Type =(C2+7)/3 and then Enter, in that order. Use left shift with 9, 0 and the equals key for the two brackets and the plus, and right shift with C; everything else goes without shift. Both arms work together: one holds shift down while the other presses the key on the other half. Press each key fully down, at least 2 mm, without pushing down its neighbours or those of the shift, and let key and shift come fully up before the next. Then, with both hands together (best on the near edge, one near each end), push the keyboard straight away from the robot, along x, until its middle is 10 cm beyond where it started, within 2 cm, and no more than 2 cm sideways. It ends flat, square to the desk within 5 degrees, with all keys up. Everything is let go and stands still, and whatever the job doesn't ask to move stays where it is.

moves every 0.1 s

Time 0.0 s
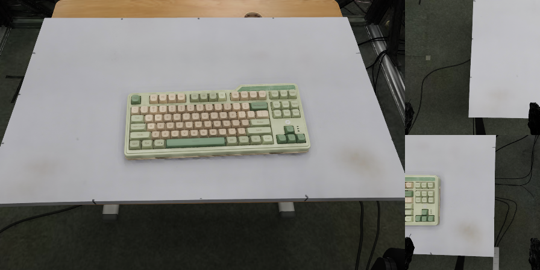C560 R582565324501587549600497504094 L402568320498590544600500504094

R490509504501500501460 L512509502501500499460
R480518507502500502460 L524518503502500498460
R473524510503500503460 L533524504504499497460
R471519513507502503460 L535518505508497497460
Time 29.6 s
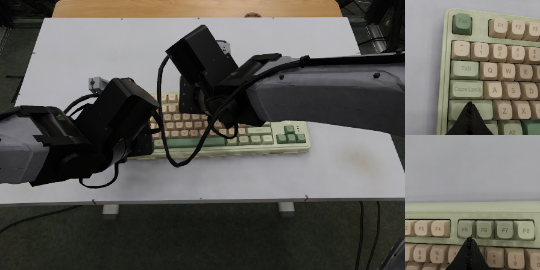C560 R502627343483577561598516506000 L471631324510578562599484505000

R501509494 L502496501
R501505496 L502495501
R502503498 L502495501
R502502499 L502496502
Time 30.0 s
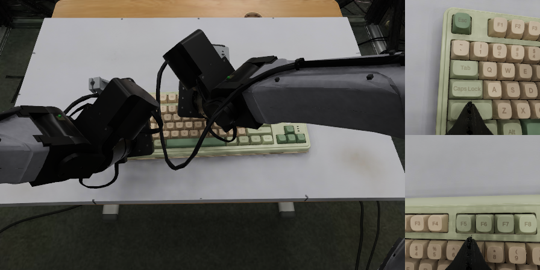C560 R502629342485579560599515505000 L471631324510578561599484504000

R502502499 L501496502
L501496502
L502496501
L502496501
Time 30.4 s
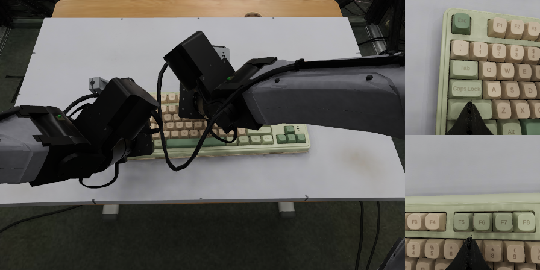C560 R502629342485579560599515505000 L471631324510578562599483504000

L501497501
L501497502
L501498501
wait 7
R499504499
R499510497499500498500
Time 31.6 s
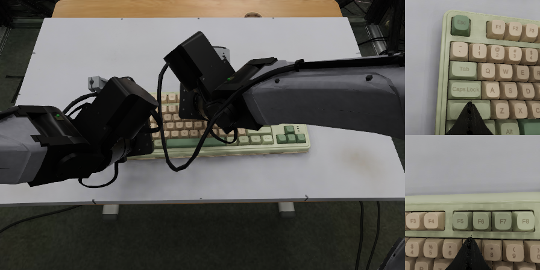C560 R502630341486579559599514505000 L471630324511578562598483505000

R499514497498500498500
R498515498497500497500
R499516497497500497500
R500516497497500497500
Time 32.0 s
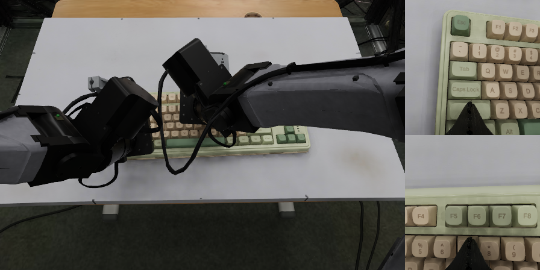C560 R503633341488580558599512505000 L471630324511578562598483505000

R501516497497500497500
R501516496496500497500
R498494499499500502500
R495472502503500506500
R503464506505500508500
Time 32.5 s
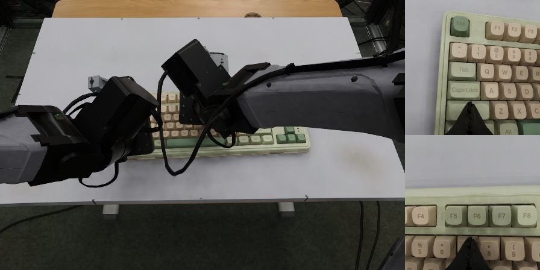C560 R503632341488580559599511504000 L471630324511578562598483504000

R511456509507500509500
R521460513508499510500
R527471516508499509500
R525481517507497508500
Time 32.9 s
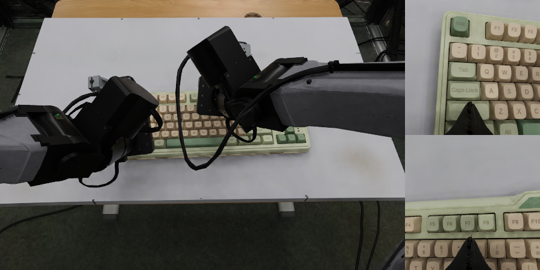C560 R512627342488577562599514501000 L471630324511578562598483504000

R509482513507496508500
R497484508505495507500
R490485505504494507500
R491488502503495506500
